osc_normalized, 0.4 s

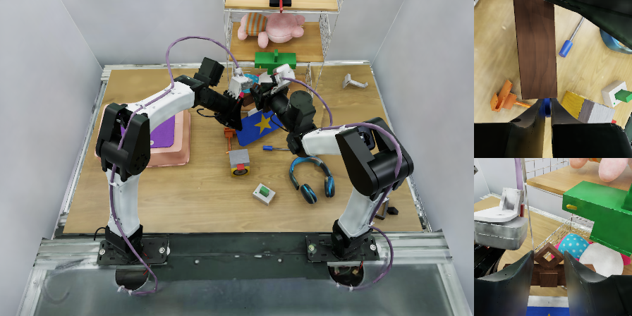R 449 -75 206, 85 52 9, 53 -85 0, 35. L 379 -15 106, 9 -72 -69, -80 -47 39, 5. Camera -167 -19 861, 49 2 -87, -1 -100 -2

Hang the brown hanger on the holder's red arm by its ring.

[0.003, 0.002, -0.002, 0.005, 0.003, 0.005, 1.00, -0.004, -0.007, 0.004, 0.000, 0.000, 0.000, 1.00]
